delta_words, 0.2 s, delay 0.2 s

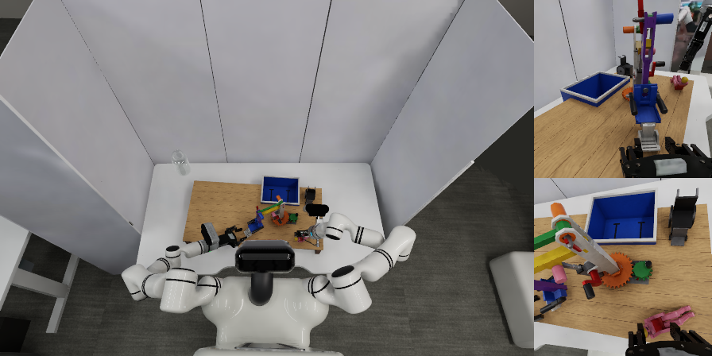R 182 1334 456, -22 94 25, 98 21 7, 42. L -91 1381 471, 78 45 43, 48 0 -88, 41. Camera 1510, 2 87 48, 100 -2 0

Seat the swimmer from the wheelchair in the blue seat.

R left 7 down 4 near 2 tipnear 3 cw 16 tipright 2 open 1 L right 0 open 1
